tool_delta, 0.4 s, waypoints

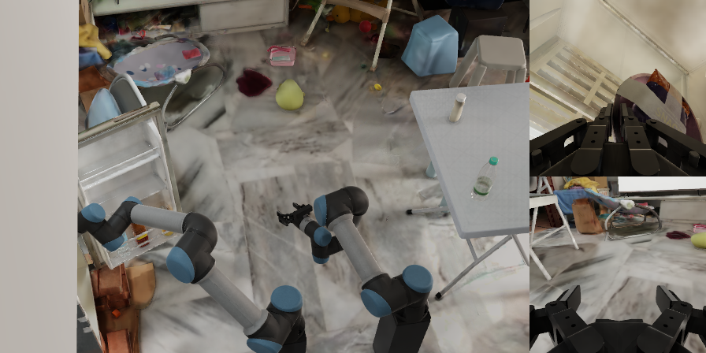R 102 2475 1891, -55 29 78, 82 5 56, 85. L -838 2104 1413, -76 63 -14, -54 -50 68, 9. Camera 2800, 0 76 65, 100 0 0

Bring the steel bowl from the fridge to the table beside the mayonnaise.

R500500500500500500501 L511510480500500500491
